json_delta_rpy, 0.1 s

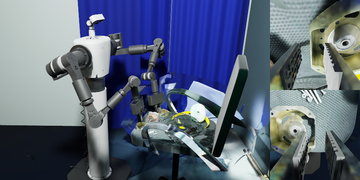R 442 -187 96, 20 -1 -98, 1 -100 1, 20. L 495 96 41, 22 -14 -96, 53 85 0, 25. Camera 946 -1679 884, -32 88 -34, 94 34 0

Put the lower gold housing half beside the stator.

{"right": {"position": {"x": -0.1, "y": -1.3, "z": 4.3}, "rotation": {"roll": 0.0, "pitch": 0.2, "yaw": 0.0}}, "left": {"position": {"x": 1.3, "y": -0.4, "z": -4.1}, "grip": 0.22}}
